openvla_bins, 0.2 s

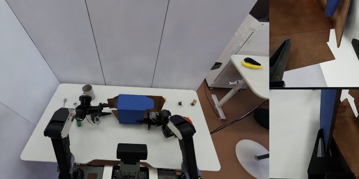R 23 212 848, -100 -1 5, 4 -78 62, 2. L -169 142 885, 92 3 39, -31 65 69, 97. Camera 853, 3 -62 -78

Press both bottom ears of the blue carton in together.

128 128 128 128 128 128 0 133 124 128 130 134 121 255
